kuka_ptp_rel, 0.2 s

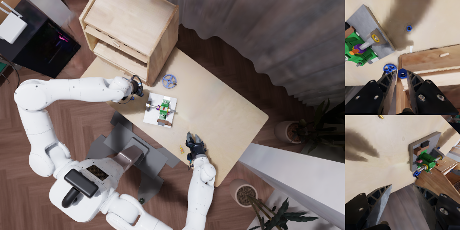R joints 51 -16 -83 -102 -60 -20 -15, 451 -280 165, 51 53 -68, -18 84 52, 52. L joints -32 -57 47 -99 19 -25 -41, 501 145 195, 34 -3 -94, 7 100 0, 21. Camera 429 -148 1280, 4 3 -100, 58 -81 0

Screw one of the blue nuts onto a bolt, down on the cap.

R: GRIP(50.8)
L: PTP_REL {A1 2.07, A2 -4.19, A3 -1.62, A4 1.71, A5 -1.00, A6 1.06, A7 -0.01}
L: GRIP(0.0)
